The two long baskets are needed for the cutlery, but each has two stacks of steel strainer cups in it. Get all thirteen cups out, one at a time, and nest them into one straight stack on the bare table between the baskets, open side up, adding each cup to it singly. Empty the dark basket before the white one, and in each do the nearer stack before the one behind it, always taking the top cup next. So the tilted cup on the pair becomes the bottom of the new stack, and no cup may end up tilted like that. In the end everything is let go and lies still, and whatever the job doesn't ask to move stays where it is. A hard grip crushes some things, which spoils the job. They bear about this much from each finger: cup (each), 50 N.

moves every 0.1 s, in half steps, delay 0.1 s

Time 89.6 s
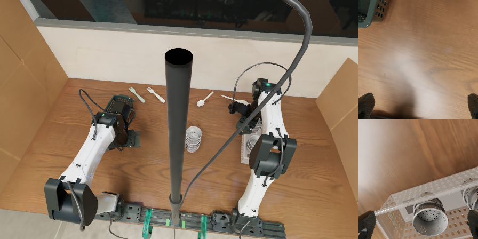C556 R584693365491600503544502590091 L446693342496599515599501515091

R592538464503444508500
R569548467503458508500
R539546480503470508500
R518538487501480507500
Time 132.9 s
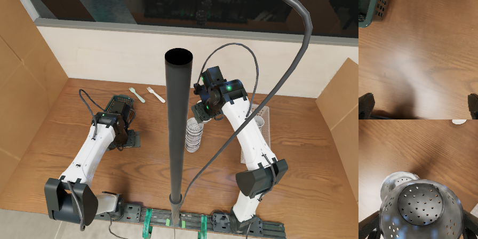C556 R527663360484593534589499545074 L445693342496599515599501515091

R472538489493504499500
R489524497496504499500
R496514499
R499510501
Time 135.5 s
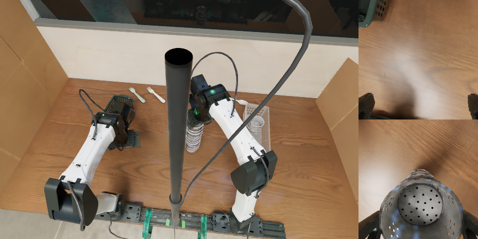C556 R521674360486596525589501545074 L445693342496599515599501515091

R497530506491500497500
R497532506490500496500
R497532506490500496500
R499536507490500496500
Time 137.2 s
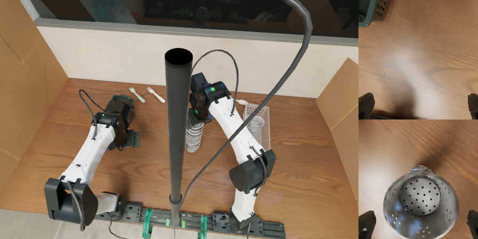C556 R521668358487596523589501545091 L445693342496599515599501515091

R582462550506534503500
R621494560503560500500
R636512561500576500500
R635530565501592501500
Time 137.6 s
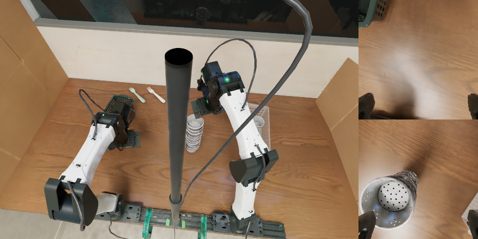C556 R537664366493596528598501522091 L445693342496599515599501515091

R633546573504602501500
R633568570501610501500
R632582565497614503500
R639586561497618503500
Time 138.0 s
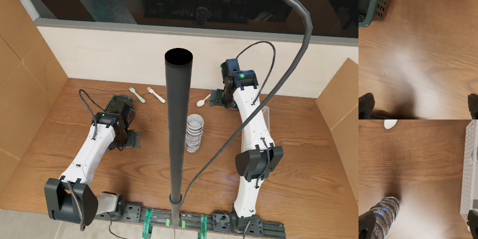C556 R557670377508594532595502469091 L445693342496599515599501515091

R643584560500620503500
R653572558508616500500
R657562554513612498500
R660564540514598497500
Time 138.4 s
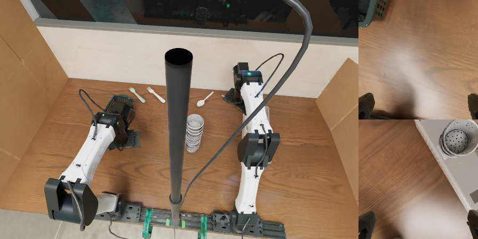C556 R580685386523595521562503422091 L445693342496599515599501515091

R659572527511586497500
R630576510503560497500
R605578499496536499500
R569564495496518499500
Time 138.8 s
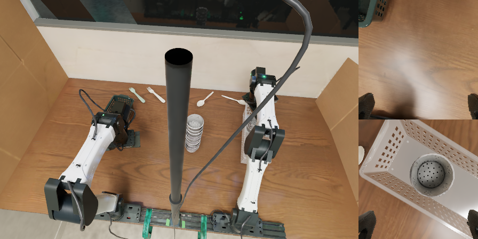C556 R601697389530594515530505405091 L445693342496599515599501515091

R545556488492508500500
R527542487492504500500
R518524493
R516518493
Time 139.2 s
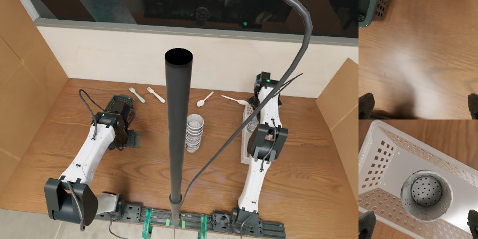C556 R605702389530595513527504404091 L445693342496599515599501515091

R514512494
R514510494
R513510496
R510510496
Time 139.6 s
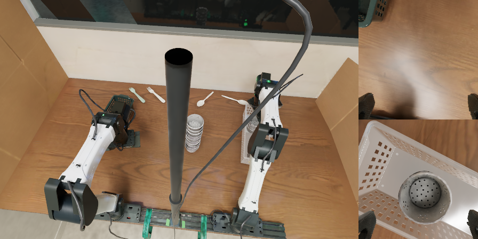C556 R606702388530595512526504404091 L445693342496599515599501515091

R504510499
R501508499
R500508500
hold
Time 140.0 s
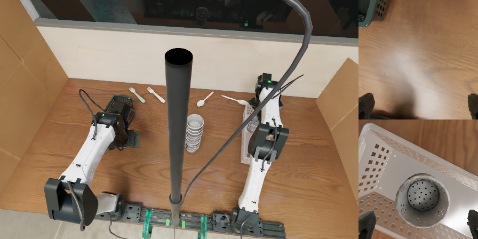C556 R607704388531595511526503404091 L445693342496599515599501515091

hold
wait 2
R500508500
R500516500499500501500
R499534499496500501500
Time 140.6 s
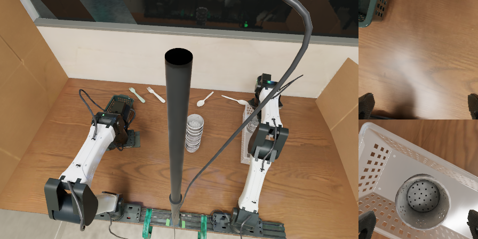C556 R607705388531595511526502404091 L445693342496599515599501515091

R499546499494500503500
R499556496492500503500
R499558496492500503500
R499542499
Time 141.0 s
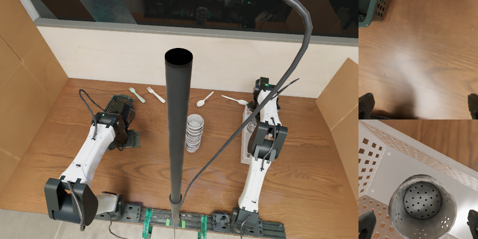C556 R607713388530595508526499404091 L445693342496599515599501515091

R499528499
R499514499
R499506499
R499502499501500501495
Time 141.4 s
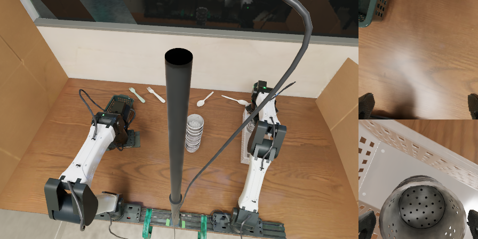C556 R607716388529595506526498404091 L445693342496599515599501515091

R499500501501500501495
R499498499501500501492
R497496500501500501492
R497496500501500501492
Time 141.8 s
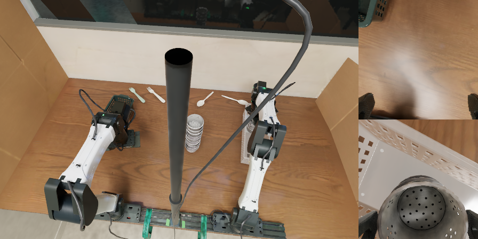C556 R607717388529595506526498404081 L445693342496599515599501515091

R499494501501500501492
R499494501501500501492
R499494501501500501492
R499494501501500501492
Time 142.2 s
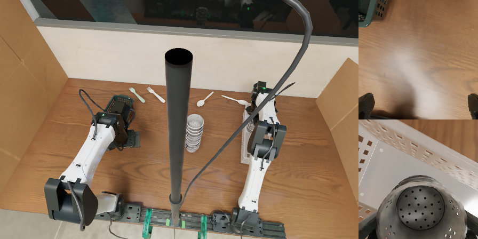C556 R607717388529595506526498404074 L445693342496599515599501515091

R499494501501500501495
R499494501501500501506
R499494501
R499494501
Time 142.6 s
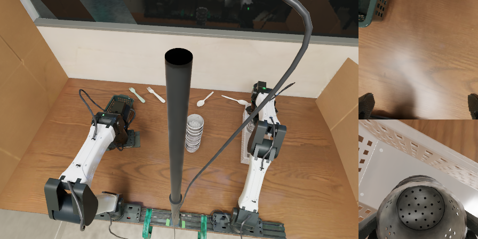C556 R607717388529596506526498404074 L445693342496599515599501515092

R499494501
R499494501
R499494501
R499494501
R500494503
R500494503
R500494503
R500496503
R500494503
R501496501
R501496501
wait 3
R504474507503500497500
R506450514507500496500
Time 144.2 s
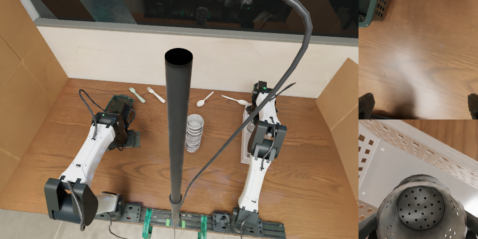C556 R607716387528596506526499404074 L445693342496599515599501515092

R500418517510498496500
R493406510508498494500
R452400503504476496500
R414400499501456496500
